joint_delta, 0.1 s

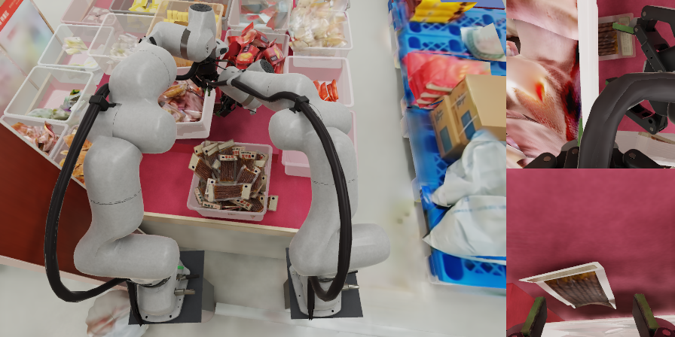R joints 8 50 17 -87 39 149 89, 696 80 117, 12 58 -80, -98 21 0, 81. L joints -5 36 -12 -79 10 107 -11, 669 115 250, -11 8 -99, -10 -99 -7, 7. Camera -158 -46 1181, 45 -1 -89, -3 -100 0

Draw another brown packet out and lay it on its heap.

R500498501499500500500501 L500500500500500500500493
